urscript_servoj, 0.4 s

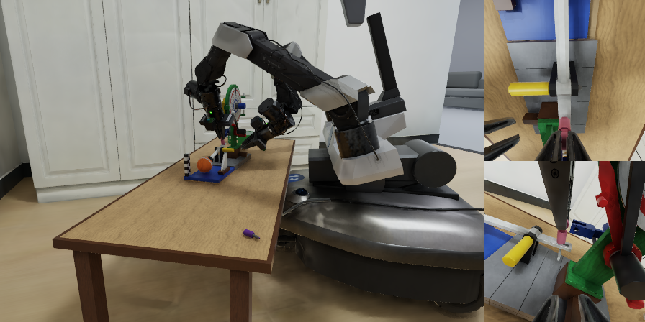R joints 61 141 -56 -46 -69 7, 302 -30 375, 82 -21 -53, 9 -87 48, 21. L joints -35 137 -110 34 -17 -117, 380 -1 408, -5 -51 -86, 99 -11 0, 6. Camera 76 1048 600, 21 -95 -25, -98 -21 0
servoj([1.0658, 2.4644, -0.9744, -0.8091, -1.2079, 0.1257]) # right
rq_move(199) # right
servoj([-0.6100, 2.3916, -1.9268, 0.5971, -0.3044, -2.0463]) # left
rq_move(239) # left

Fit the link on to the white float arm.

servoj([1.0717, 2.4179, -1.0671, -0.2596, -1.2907, 0.7404]) # right
servoj([-0.6123, 2.3944, -1.9317, 0.5966, -0.2949, -2.0461]) # left
rq_move(198) # left
